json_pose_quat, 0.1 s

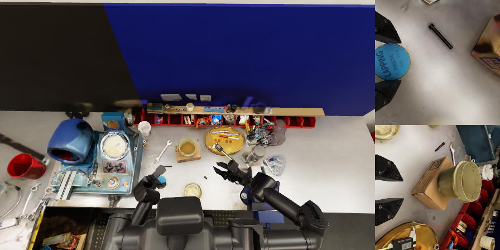R 388 -213 172, 49 59 -65, 77 -64 -1, 28. L 317 154 43, 26 -25 -93, -71 -71 -1, 61. Camera 61 -39 1402, 45 2 -89, 2 -100 -1
{"right": {"position": [0.388, -0.213, 0.172], "rotation": [0.180, -0.823, -0.383, -0.380], "gripper": 0.028}, "left": {"position": [0.317, 0.154, 0.043], "rotation": [0.066, 0.908, -0.378, 0.169], "gripper": 0.061}}

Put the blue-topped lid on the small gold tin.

{"left": {"position": [0.312, 0.156, 0.033], "rotation": [0.067, 0.910, -0.376, 0.162], "gripper": 0.020}}
